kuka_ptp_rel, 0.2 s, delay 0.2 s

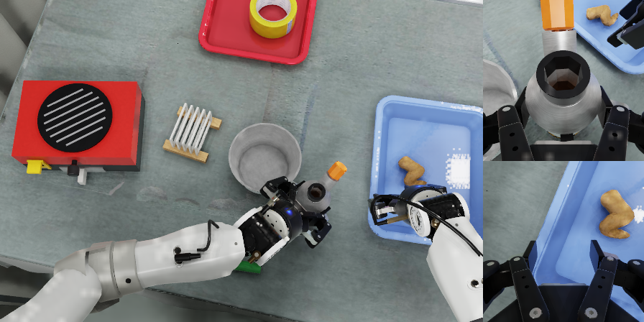R joints -34 -37 48 -74 37 -3 53, 458 -288 70, 36 16 -92, 44 -90 2, 63. L joints -35 -3 -69 -79 -60 30 -44, 407 -129 116, 59 -44 -67, -60 -80 0, 65. Camera 156 -42 1052, 30 6 -95, 21 -98 0

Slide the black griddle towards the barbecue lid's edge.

R: GRIP(64.0)
L: PTP_REL {A1 -0.49, A2 0.34, A3 -0.88, A4 -0.26, A5 0.75, A6 0.65, A7 0.72}
L: GRIP(87.9)
